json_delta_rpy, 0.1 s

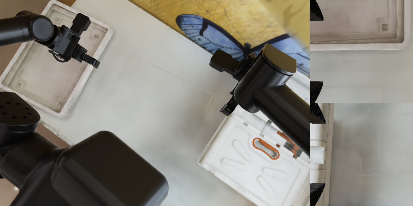R 441 -151 311, -9 -3 -100, 100 -2 -9, 105. L 305 429 138, 12 -2 -99, 10 -99 4, 105. Camera 147 -29 1157, 16 10 -98, 55 -83 0

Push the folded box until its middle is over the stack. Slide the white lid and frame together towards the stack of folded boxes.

{"right": {"position": {"x": 0.3, "y": 0.2, "z": -1.7}, "rotation": {"roll": -1.5, "pitch": -0.7, "yaw": 0.0}}, "left": {"position": {"x": -0.6, "y": 2.7, "z": -2.4}, "rotation": {"roll": 0.3, "pitch": -0.4, "yaw": 0.2}}}
